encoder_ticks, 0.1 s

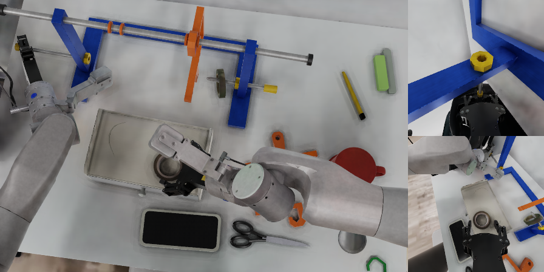R joints 66 31 -90 -118 85 45 -26, 320 90 123, 24 60 -77, 93 -37 0, 70. L joints -9 38 23 -88 64 46 -27, 543 457 60, 78 52 -36, -44 3 -90, 17. Camera 129 14 1100, 25 3 -97, 13 -99 0
2799,2402,1029,711,3013,2556,1755,70,1947,2486,2309,1049,2779,2570,1743,17

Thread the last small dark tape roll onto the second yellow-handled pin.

2799,2402,1029,711,3013,2556,1755,70,1940,2477,2327,1038,2793,2588,1720,0
